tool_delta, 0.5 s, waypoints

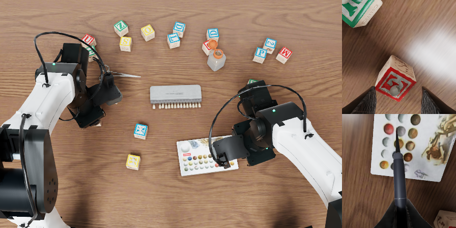R 199 845 226, -8 100 3, -34 -6 94, 8. L -189 860 319, 8 100 3, 56 -2 -83, 41. Camera 910, 2 93 35, 100 -2 0

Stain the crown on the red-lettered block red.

R500500500500500500492 L500496501500501500501
